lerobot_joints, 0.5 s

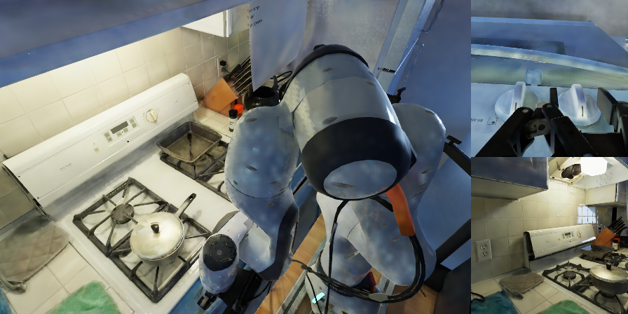R joints 66 14 -31 -162 -56 179 88, 257 220 -45, 14 -5 -99, -7 100 -6, 47. Camera 31 409 780, 46 -57 -68, -78 -63 0
{"j1.pos": 66.1, "j2.pos": 14.4, "j3.pos": -31.3, "j4.pos": -162.5, "j5.pos": -55.6, "j6.pos": 179.4, "j7.pos": 88.1, "grip.pos": 53}

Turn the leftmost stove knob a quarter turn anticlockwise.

{"j1.pos": 69.7, "j2.pos": 22.8, "j3.pos": -34.2, "j4.pos": -159.4, "j5.pos": -55.9, "j6.pos": 186.0, "j7.pos": 91.7, "grip.pos": 53}
